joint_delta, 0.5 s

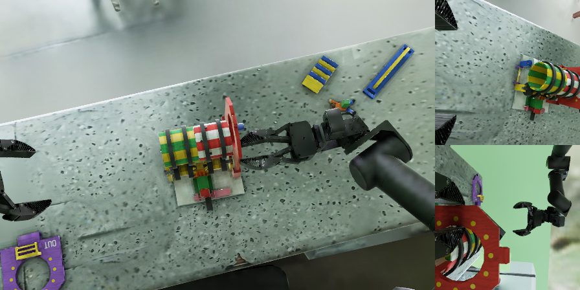R joints -36 -56 64 -81 -61 -31 66, 400 -115 159, -3 100 -1, 100 3 4, 31. L joints -120 90 -116 -119 43 33 -61, 401 301 211, 15 -56 -82, -97 -25 -1, 105. Camera 148 -13 1018, 31 -5 -95, -17 -99 0

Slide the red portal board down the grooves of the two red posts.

R497515503525489510516469 L500500500500500500500501
